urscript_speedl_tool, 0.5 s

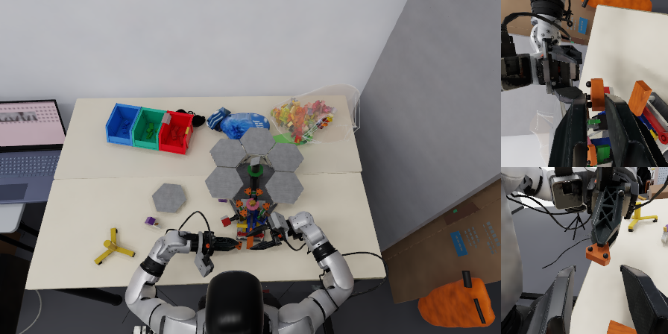R 15 925 247, -94 8 -33, -31 15 94, 35. L -34 927 237, 96 27 3, -25 94 -23, 12. Camera 1102, 1 88 47, 100 -1 0

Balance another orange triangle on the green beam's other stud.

speedl(in_tool([0.000, 0.002, 0.010, -0.02, 0.00, 0.00]), a=5) # right
rq_move(147) # right
speedl(in_tool([-0.001, 0.000, 0.000, 0.00, 0.00, 0.00]), a=5) # left
rq_move(255) # left
